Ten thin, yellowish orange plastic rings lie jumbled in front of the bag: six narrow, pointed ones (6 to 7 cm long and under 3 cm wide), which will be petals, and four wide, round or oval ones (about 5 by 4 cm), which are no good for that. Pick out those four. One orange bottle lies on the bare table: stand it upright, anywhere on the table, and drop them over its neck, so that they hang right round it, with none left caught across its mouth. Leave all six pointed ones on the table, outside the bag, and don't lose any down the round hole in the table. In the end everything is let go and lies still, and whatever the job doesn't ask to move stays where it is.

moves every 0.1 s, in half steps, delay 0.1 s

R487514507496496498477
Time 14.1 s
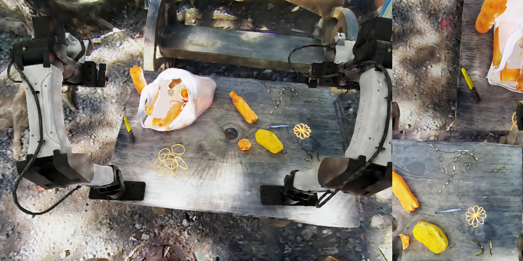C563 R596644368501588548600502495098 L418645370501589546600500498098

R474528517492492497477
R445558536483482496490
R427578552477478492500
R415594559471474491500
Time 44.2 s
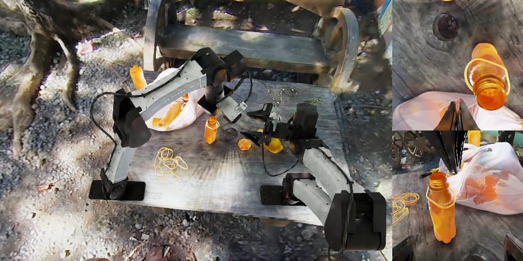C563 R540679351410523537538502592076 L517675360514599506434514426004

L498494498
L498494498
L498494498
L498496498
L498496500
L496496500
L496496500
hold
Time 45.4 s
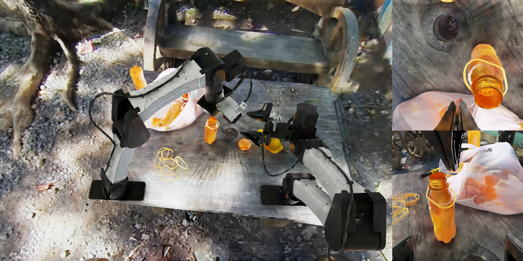C563 R540679351410523537538502592076 L517675359515599506434514426004

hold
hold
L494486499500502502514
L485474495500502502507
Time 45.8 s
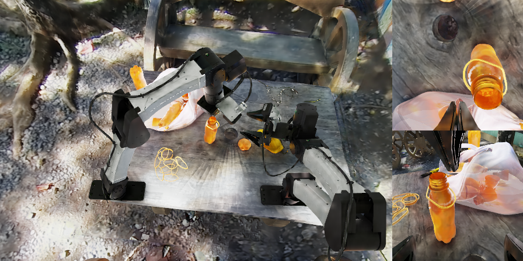C563 R540679351410523537538502592076 L517675359514599505434514426007

L446480479500510504500
L412492465502516504500
L385518451503528508500
L381542456501532510500
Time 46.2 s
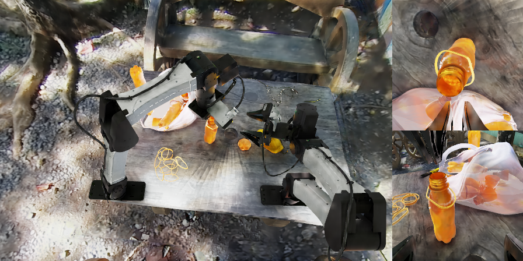C563 R540679351410523537538502592076 L507674353512599504430511429012

L388576463500536516500
L398598468498538518500
L409610471496538520500
L413616477498538518500
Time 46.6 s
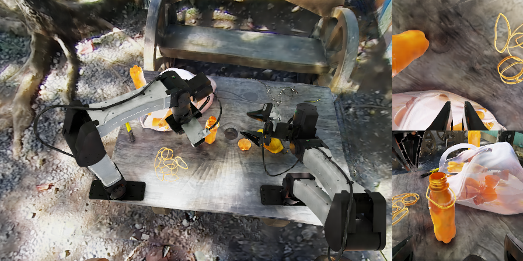C563 R540679351410523537538502592076 L489686345508600501419507442012

L424614480498536518500
L428612481498534518500
L451586491497524514500
L468564497499514510500
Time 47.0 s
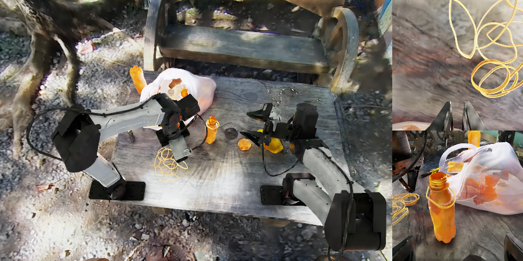C563 R540679351410523537538502592076 L478704340501600499410501456012

L482534506501508506500
L484522506499504508500
L486514505499502506500
L489512507499500506500
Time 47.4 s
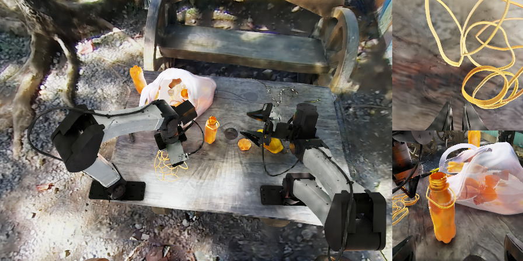C563 R540679351410523537538502592076 L477709340501600499408501460012

L488512505499500506500
L488510505499500506500
L490510503499500506500
L492510503499500506500
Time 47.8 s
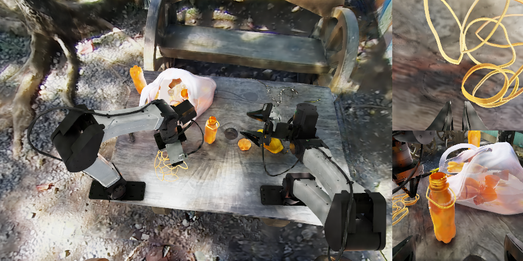C563 R540679351410523537538502592076 L476709340500600500408500460012

L494508501
L496504500
hold
hold
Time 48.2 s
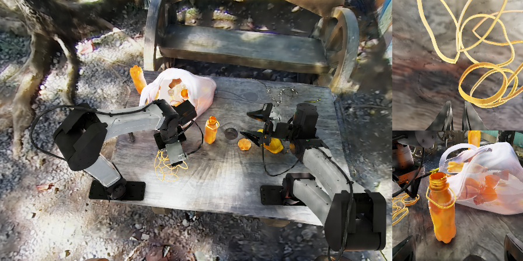C563 R540679351410523537538502592076 L475710341498600499408498460012

hold
L498516498498502500505
L496526498498504500505
L494532499
L496526498500506500500
L498520498
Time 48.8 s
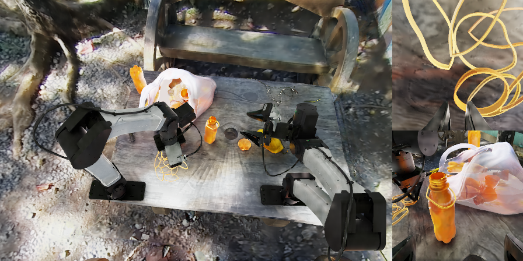C563 R540679351410523537538502592076 L474715340497600499408497461016

L500512500
L502512500
L504514502
L502518500
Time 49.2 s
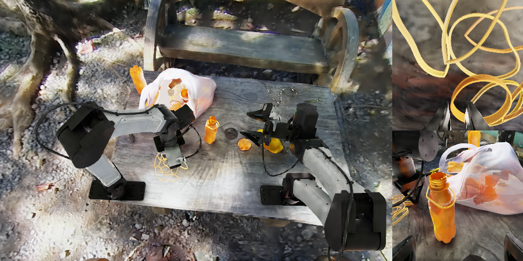C563 R540679351410523537538502592076 L474717340497600499407497463016

L502516500
L502510500
L500508498
L500506498
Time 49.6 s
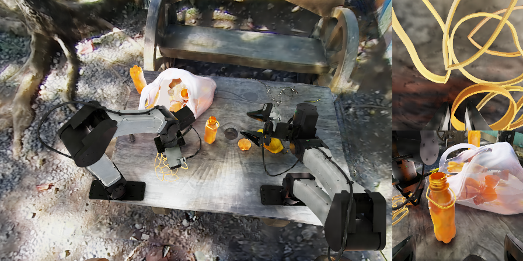C563 R540679351410523537538502592076 L474719340498600499407498463016

L500506500
L500506498
L500506498
L500506498
L500506498
L500506498500502500495
L500504498500502500495
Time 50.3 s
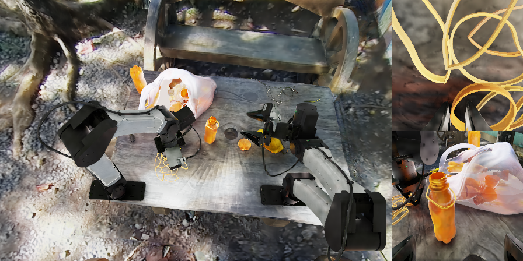C563 R540679351410523537538502592076 L474719340498600499407498463015

L500504498498502500495
L498504496498500500495
L498504496498500500495
L496504496498500502495
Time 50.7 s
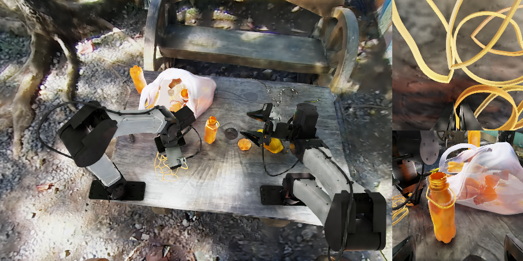C563 R540679351410523537538502592076 L475719341499600500407499464006

L496504496498500502495
L496504496
L496504496
L496504496498500502508
L496486500
L496466504
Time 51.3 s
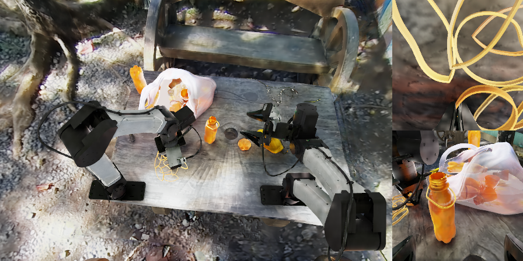C563 R540679351410523537538502592076 L474719341499600500407499464005

L516424517502492498500
L546382536509486489500
L580352552518472478500
L594338553519460474500
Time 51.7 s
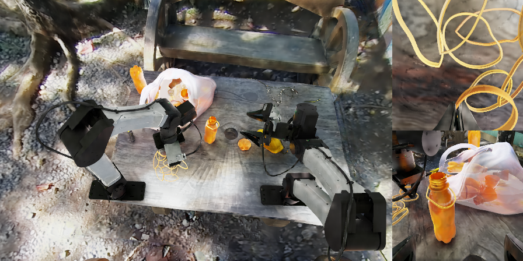C563 R540679351410523537538502592076 L474710341493600495408492461005

L603338550519452472500
L609344545517450472500
L623370544512446475500
L633390547510444475500
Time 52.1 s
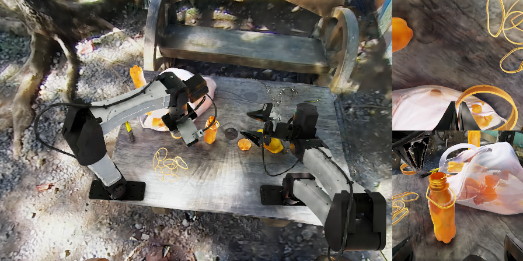C563 R540679351410523537538502592076 L488685350504600503418505442005

L640420548508446475500
L640440548506452477500
L602470532504464483500
L570492519503476488500
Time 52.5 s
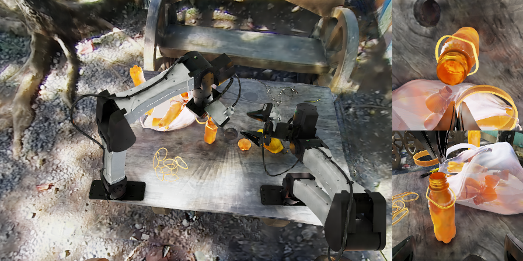C563 R540679351410523537538502592076 L509675358510599508435513425005

L537490504503484492500
L528478503505490489500
L524474500507496489500
L524472498507498489500
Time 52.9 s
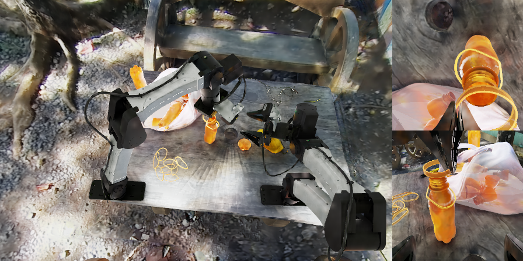C563 R540679351410523537538502592076 L513678360510599508441512420005

L522474498507498489500
L522474498505498489500
L516476498505498491500
L510482499503500494500
